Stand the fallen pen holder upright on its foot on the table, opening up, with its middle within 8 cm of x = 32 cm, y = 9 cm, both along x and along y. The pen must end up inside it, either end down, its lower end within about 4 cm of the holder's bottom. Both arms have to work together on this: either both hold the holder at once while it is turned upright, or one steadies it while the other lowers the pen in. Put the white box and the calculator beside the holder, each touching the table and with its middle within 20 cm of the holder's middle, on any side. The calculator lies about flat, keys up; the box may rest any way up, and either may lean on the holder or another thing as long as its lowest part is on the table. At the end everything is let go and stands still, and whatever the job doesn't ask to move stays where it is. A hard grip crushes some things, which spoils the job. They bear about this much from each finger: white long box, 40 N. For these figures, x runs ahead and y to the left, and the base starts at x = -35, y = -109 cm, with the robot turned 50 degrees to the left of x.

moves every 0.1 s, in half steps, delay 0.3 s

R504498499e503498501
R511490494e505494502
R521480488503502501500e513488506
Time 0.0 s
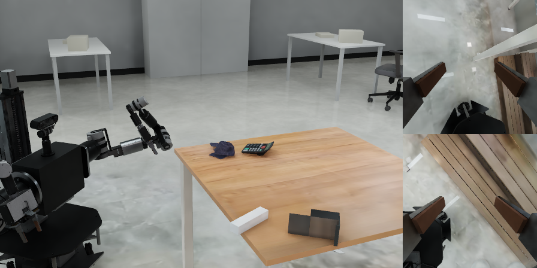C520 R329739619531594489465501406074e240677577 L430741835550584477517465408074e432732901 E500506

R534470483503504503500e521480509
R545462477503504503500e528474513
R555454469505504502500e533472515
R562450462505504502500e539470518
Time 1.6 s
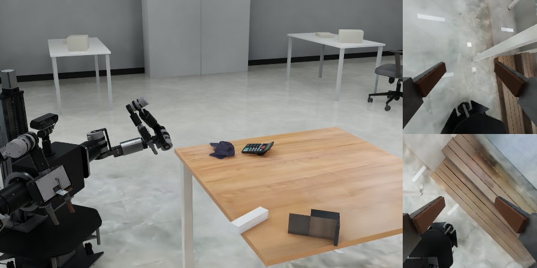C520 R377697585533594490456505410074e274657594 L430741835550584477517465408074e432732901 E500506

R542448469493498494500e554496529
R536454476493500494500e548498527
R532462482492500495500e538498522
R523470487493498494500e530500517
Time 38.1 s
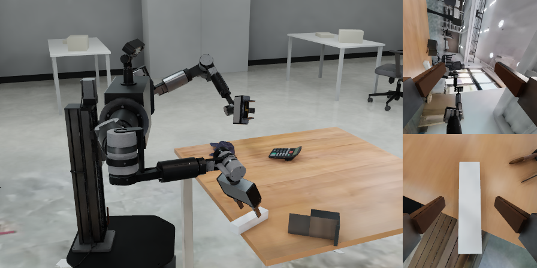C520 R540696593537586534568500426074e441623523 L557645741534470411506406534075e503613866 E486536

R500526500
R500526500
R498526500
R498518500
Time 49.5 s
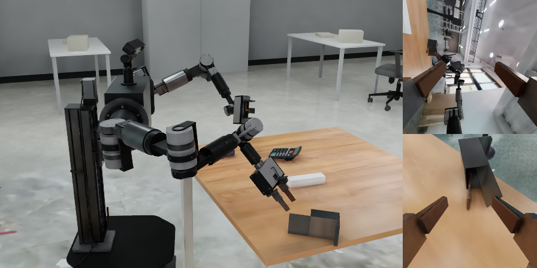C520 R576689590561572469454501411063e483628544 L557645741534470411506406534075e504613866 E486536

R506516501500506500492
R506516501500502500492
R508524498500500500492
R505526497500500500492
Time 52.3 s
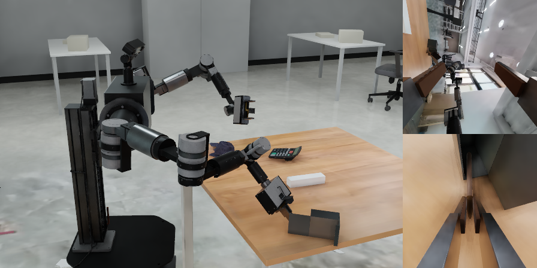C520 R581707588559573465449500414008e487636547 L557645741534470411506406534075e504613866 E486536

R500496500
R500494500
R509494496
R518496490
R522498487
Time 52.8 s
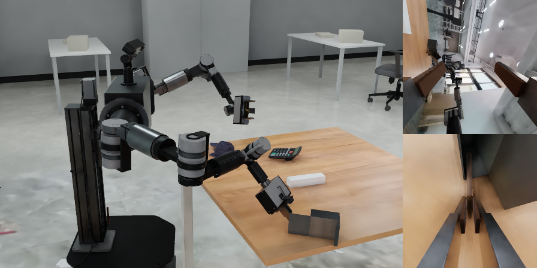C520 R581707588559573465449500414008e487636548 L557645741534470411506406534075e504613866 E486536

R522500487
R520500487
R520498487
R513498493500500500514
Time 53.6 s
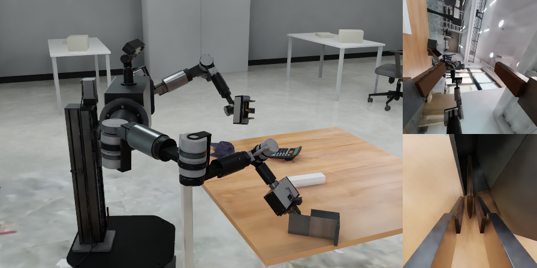C520 R588706584559573465449500414018e488636548 L557645741534470411506406534075e504613866 E486536

hold
R500486500
R498474500
R498470500
R498474500
R498474502
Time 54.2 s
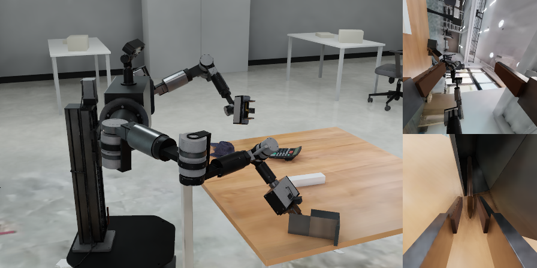C520 R588705584559573465449500414021e488636548 L557645741534470411506406534075e504613866 E486536

R498472502
R500470500
R500472500
R498474502503490505500
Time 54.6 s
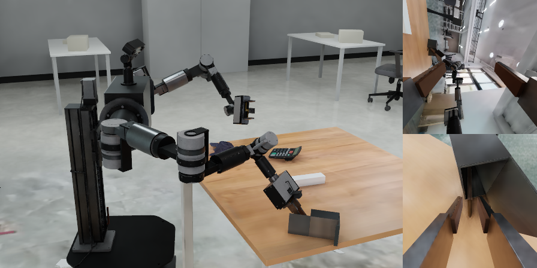C520 R587699585559573465449500414021e487633548 L557645741534470411506406534075e504613866 E486536

R498474502507480513500
R500472498507478515500
R502472498507478515500
R500476498507478515500
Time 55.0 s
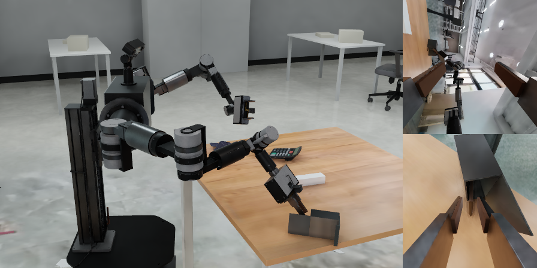C520 R587694586558575470454500411021e486631547 L557645741534470411506406534075e503613866 E486536

R500478500505478515500
R502474498504488507540
R503470497502498500540
R503478497500500500531
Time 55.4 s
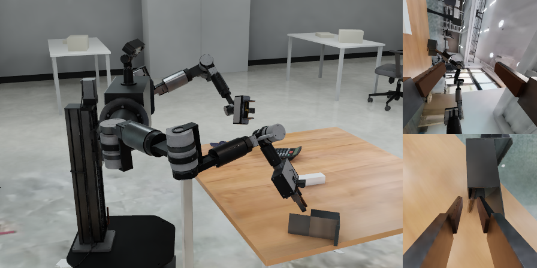C520 R587689586553583484471500404021e482628544 L557645741534470411506406534075e503613866 E486536

R502490500500500500513
hold
hold
hold
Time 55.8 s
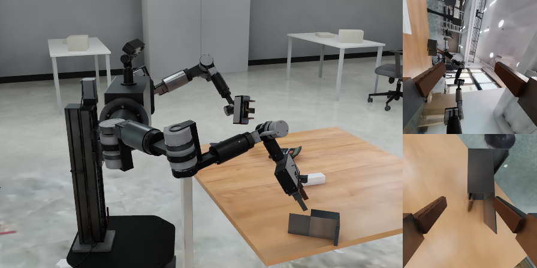C520 R587685585552584486474501404071e482627544 L557645741534470411506406534075e503613866 E486536

hold
R508500490
R515504482
R516506480498502500500
R511504485
R513504487
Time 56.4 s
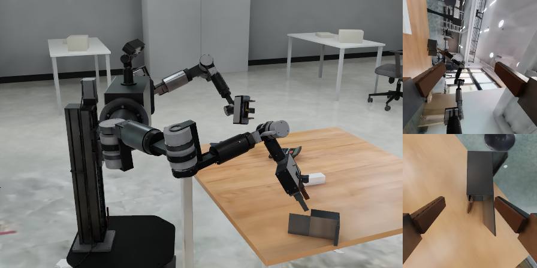C520 R589685584552584486474501404073e482627544 L557645741534470411506406534075e503613866 E486536

R517506482
R517508482
R510506490
R511510494
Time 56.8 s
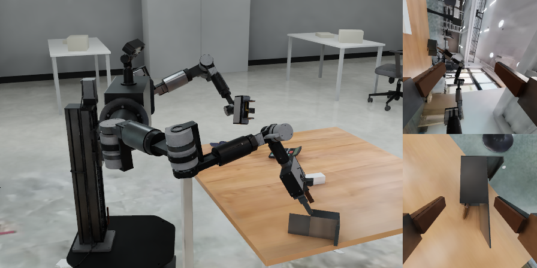C520 R592686580552584485473500404073e483628544 L557645741534470411506406534075e504613866 E486536

R517516492
R515516493
R515516495
R518520496
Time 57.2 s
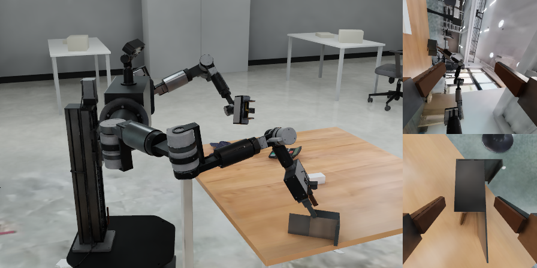C520 R595688578552584485473500404073e484629545 L557645741534470411506406534075e504613866 E486536

R516520497
R515520495
R517520494
R516520497
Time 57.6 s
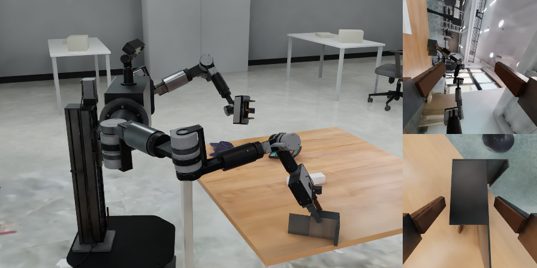C520 R599692576552584485472500404073e486631546 L557645741534470411506406534075e504613866 E486536

R508510498500500502460
R500502500500500502460
R500500502500500500460
R500500502500500500460
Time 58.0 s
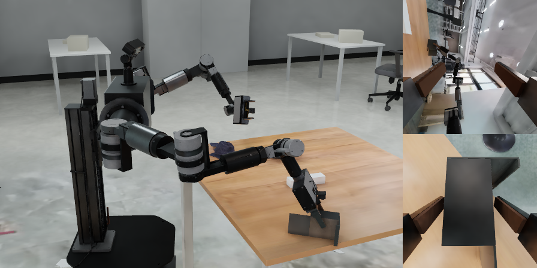C520 R601696575552584485472500404062e487633548 L557645741534470411506406534075e504613866 E486536

R500498500500500500460
R500498500500500500460
R500488500
R500478500
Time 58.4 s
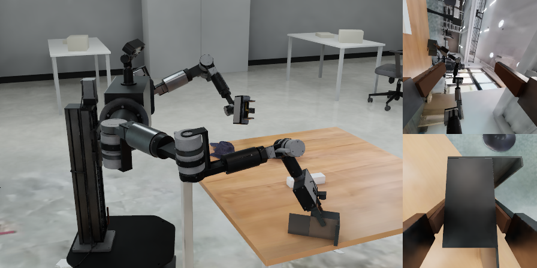C520 R601696575551584485472500404051e488633548 L557645741534470411506406534075e504613866 E486536

R498472500
R496472501
R493474504501500504490
R487474505502500508490
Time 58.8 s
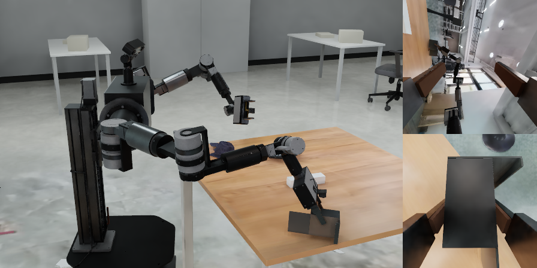C520 R601693575551585485472500404051e488632548 L557645741534470411506406534075e504613866 E486536

R491480504501500506490
R491482504501500506490
R485478505502498508490
R487480505503498505490
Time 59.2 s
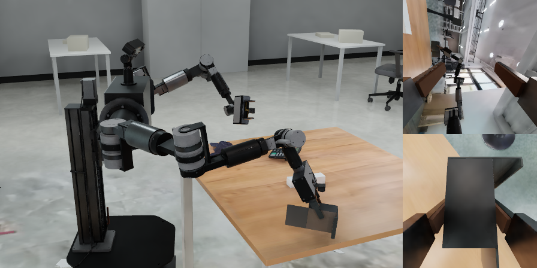C520 R599688576548587486472500404051e488629549 L557645741534470411506406534075e504613866 E486536

R486480503503500505490
R484478503502500508490
R487480505502500508490
R487480505501500506490
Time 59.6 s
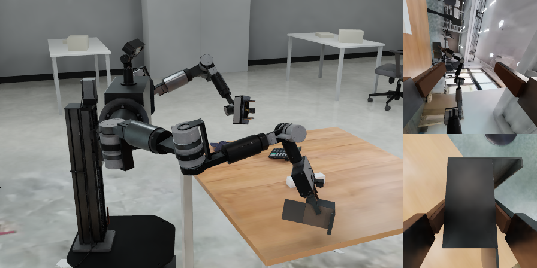C520 R596684577544589487473500404051e488627549 L557645741534470411506406534075e504613866 E486536

R485478505502500508490
R486480503502500508490
R495488503
R500496502
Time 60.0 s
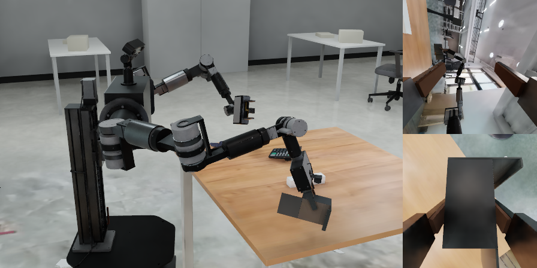C520 R592680577538592488472499404051e489625550 L557645741534470411506406534075e504613866 E486536

hold
hold
hold
R503498516503498497490e500500500
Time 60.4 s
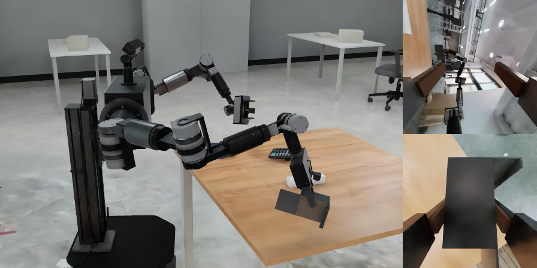C520 R591679578536593489472499404051e490623551 L557645741534470411506406534075e504613866 E486536

R513498561511492495490e508500508
R524496620521484493490e519500520
R529492678532478489490e528500533
R520484723541476489490e533502540
R504472753547474492490e540502551
R486458773554474494490e541502556
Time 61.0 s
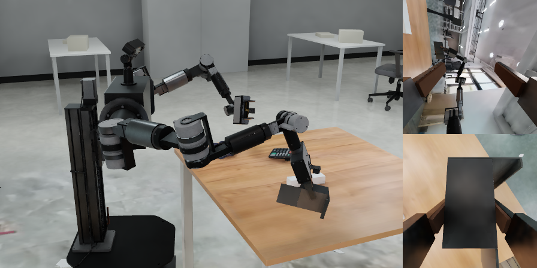C520 R595677597541591504481513403051e492624555 L557645741534470411506406534075e504613866 E486536

R465444778559476499490e540504561
R446432768561478505490e538506563
R434424748560482511490e537506566
R428420721557488516490e532506563
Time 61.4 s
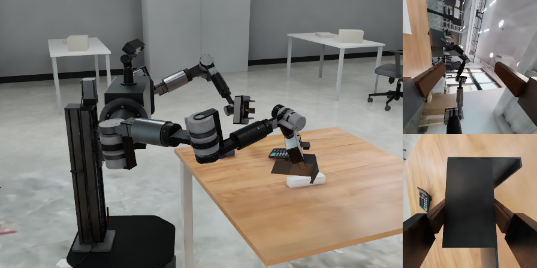C520 R595669653542578546501550413051e500624565 L557645741534470411506406534075e504613866 E486536

R428424686551490517490e527506558
R435430651545492519490e522504553
R446442616535496519490e518504545
R461458582524498515490e514504534
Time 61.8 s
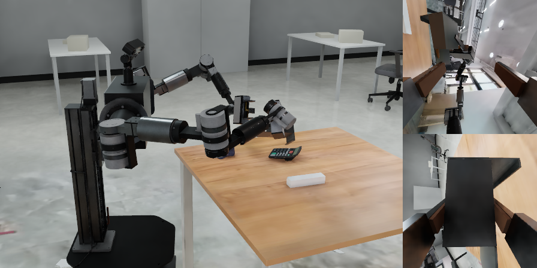C520 R580650709528549583503586448051e508626580 L557645741534470411506406534075e504613866 E486536

R477476546514498509490e507502521
R491492516505500505490e502500508
hold
hold
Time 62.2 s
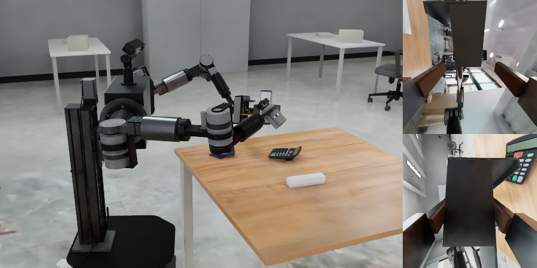C520 R572641727522535591494594465051e511626587 L557645741534470411506406534075e503613866 E486536

hold
hold
L508494492
L515490482498498502500
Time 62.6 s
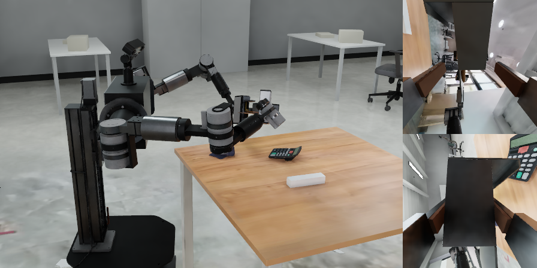C520 R571640728521534591493594466051e511626588 L557645741534470411506406534075e504613866 E486536

L511490483
L508492482
L511490477
L506492482
L506492482
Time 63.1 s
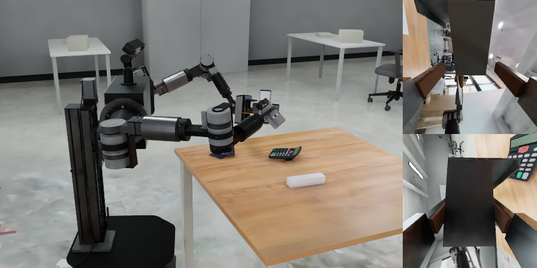C520 R571640728521534591493594466051e511627588 L559643738535470411507406535075e504612863 E486536

L509492477
L507492478
L504496489500500500460
L502498498500500500460
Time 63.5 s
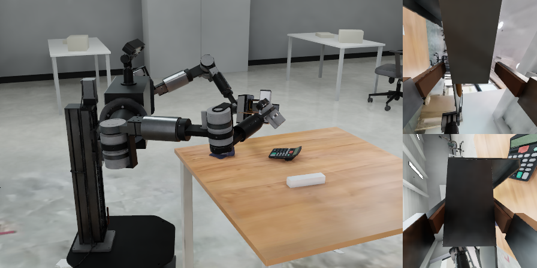C520 R571640728521534591493594466051e511627588 L561642733535470411507406534075e505612860 E486536

L500500500500500500460
L500500500500500500460
L500498500500500500460
L500498500500500500460
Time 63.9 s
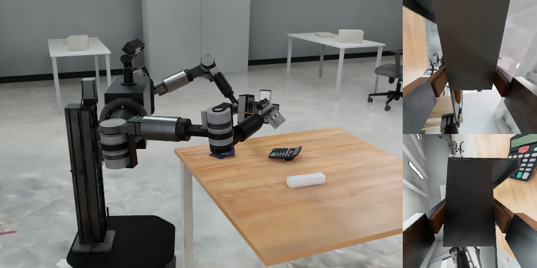C520 R571640728521534591493594466051e511627588 L562641732535470411507406534052e505612858 E486536

R500506500501504514490 L500500502501504514490
R500512498500510529490 L500502502500510529490
R498512498501514533490 L503502503501514533490
R498512500501514533490 L503502503501514533490
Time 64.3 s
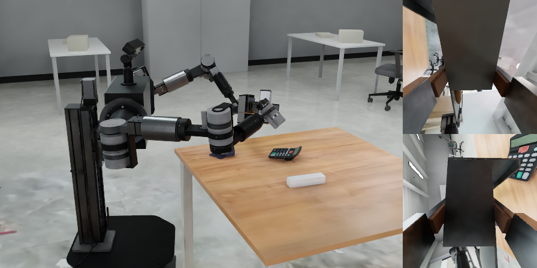C520 R571641728521535591488594467051e511626588 L562642732535472411512407534052e505610858 E486536

R498512500501512533490 L505500503501514533490
R500512500501512533490 L505500503501514533490
R500512498501514533490 L505502503501512533490
R498512498501514533490 L505502503501512533490
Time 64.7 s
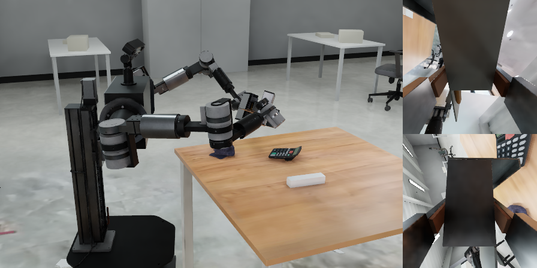C520 R571644728521540589461587470051e511622589 L562642733531481407539413531052e503605858 E486536

R498514500499512533490 L507504503501514533490
R498512500499512533490 L509504502501514533490
R498512500501514533490 L509504502503512532490
R498512498501514533490 L507504503503512532490
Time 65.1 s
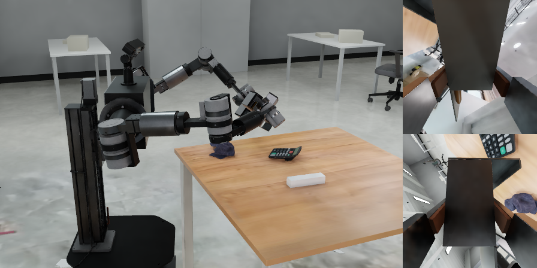C520 R571647727519544588440576475051e511618590 L563643733526488404560424526052e502601857 E486536

R496512499501512533490 L508504500501514533490
R498512500501512533490 L508506500501514533490
R498506500500508518490 L506504501502506518490
R498506500500506516490 L506504501501506516490
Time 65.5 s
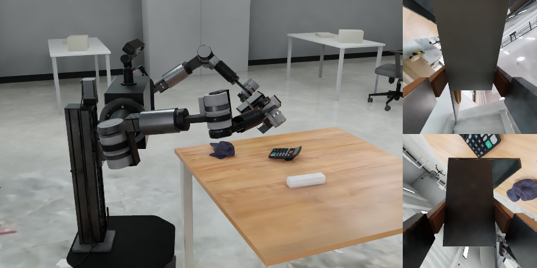C520 R570650727517548586421558483051e511615592 L564644734518495402579442518051e501597852 E486536

R496508501501510524490 L506506501501510524490
R498508500500508518490 L506506501500508518490
R498506500500506516490e505512503 L506504501500506518490
R498506500500508518490e505514503 L506504501502508520490
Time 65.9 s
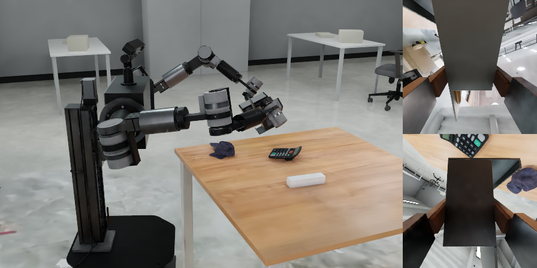C520 R570652727514550585410543489051e511614594 L566645734512498401589457511051e502597848 E486536

R498506500502508518490 L506504501502508518490
R498506500501504514490 L504504499501504514490
R498504500501504512490 L504504499501504512490
R498504500501504512490 L504504501501506512490
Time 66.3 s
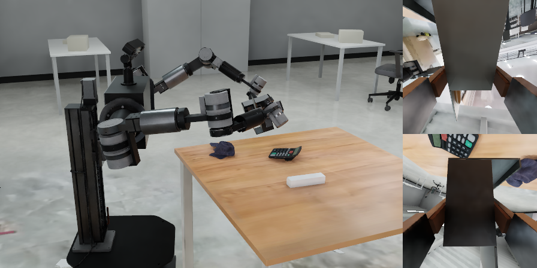C520 R570653727512552585404528496051e511615595 L567646734505500400596472504051e503599844 E486536

R498504500501504512490 L506504499501504512490
R498504500500504510490 L504504499500504510490
R498504500500504510490 L504504501500504510490
R498502500500504508490e504514501 L504504501500502510490
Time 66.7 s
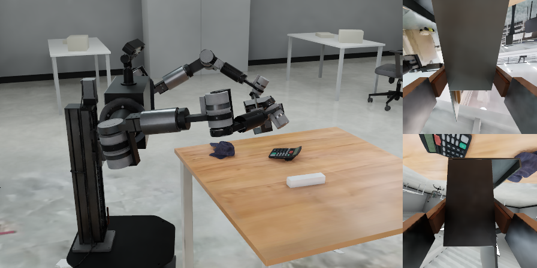C520 R570654727510552585402520499051e512616596 L567647734502501400598480501051e504601841 E486536

R498502500500504508490e504514501 L502502500500504510490
R498502500500504510490 L504502499500504510490
R498502500500502510490 L504504499500504510490
R498502500500502510490 L504504499500504510490
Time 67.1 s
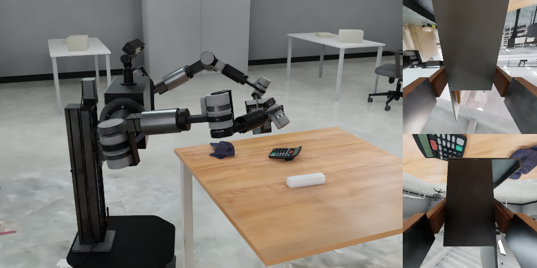C520 R569655727509553584401513502051e512617596 L568648734499501400599487498051e505604840 E486536

R498504500500504510490 L504504499500504510490
R498504500500504510490 L504504499500504510490
R498502500500502508490 L504504501502502508490
L502502500
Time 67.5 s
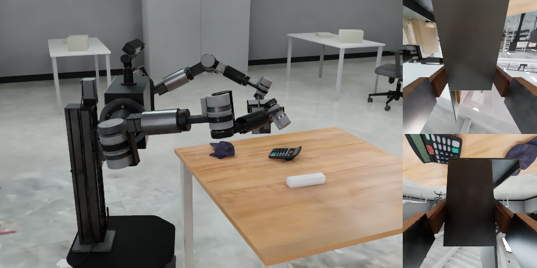C520 R569656727507553584400505505051e512617597 L569648734495501400600495495051e506607838 E486536

Re502510498
Re502510498 L500500500500500500524
L500500502500500500524
L500498500500500500516
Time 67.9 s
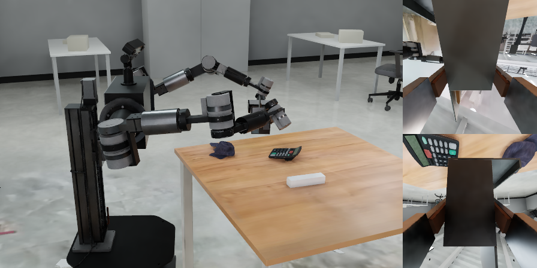C520 R569656727506554584400500507051e512618597 L569649734494501400600500494051e507608837 E486536

hold
hold
hold
hold
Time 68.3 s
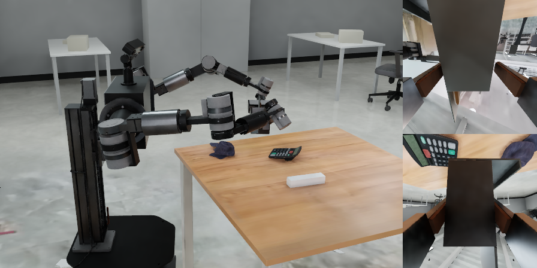C520 R569656727505554584400500506051e513619597 L569649734494501400600500494074e507608837 E486536

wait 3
L505494544e498494527
L509486627e492484577
L509484641e490482586
L505492571e493490543
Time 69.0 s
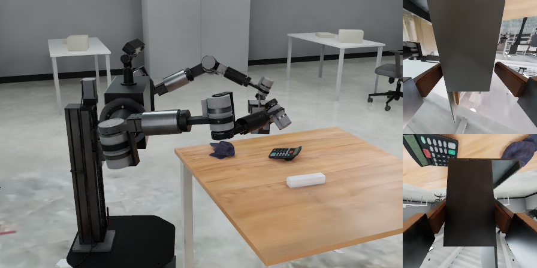C520 R569656727506554584400500507051e513619597 L569649736494501400600500494074e506608838 E486536

L501498514
hold
hold
hold
